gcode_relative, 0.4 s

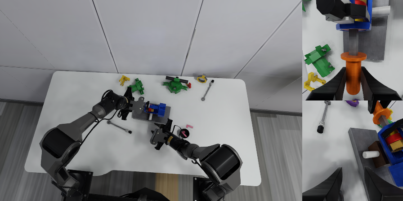R 273 -50 53, 54 59 -60, 84 -37 39, 37. L 385 79 92, 30 -19 -94, -94 14 -32, 26. Camera 58 -45 958, 38 3 -92, 5 -100 -1

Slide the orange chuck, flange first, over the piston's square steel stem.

T1 G91 G1 X0.0 Y0.0 Z0.0 A0.0 B0.0 C0.0 S37.7
T2 G91 G1 X-1.4 Y-8.7 Z-0.2 A0.0 B0.0 C0.0 S0.0
